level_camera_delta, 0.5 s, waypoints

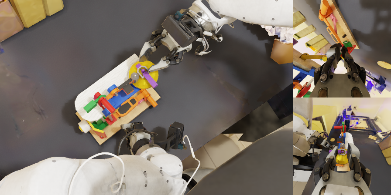R -1 711 278, -77 20 -61, -63 -6 78, 29. L -49 901 159, -34 72 60, -8 62 -78, 0. Camera 1001, 0 96 27, 100 0 0

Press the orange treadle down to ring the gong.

R500500501500500500499 L485508541500501502500
